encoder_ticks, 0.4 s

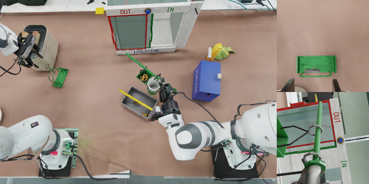R joints -53 1 143 -149 -100 97 68, 258 -73 309, 98 20 -5, 8 -17 98, 18. L joints 30 -14 -14 -140 -16 121 128, 417 600 230, -5 -20 -98, -98 22 0, 55. Camera -50 34 1037, 33 1 -94, -1 -100 -1
1444,2065,3672,355,912,3147,2827,18,2388,1892,1890,452,1867,3427,3508,55

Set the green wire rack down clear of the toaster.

1444,2065,3672,355,912,3147,2827,0,2369,1937,1875,409,1846,3522,3504,55
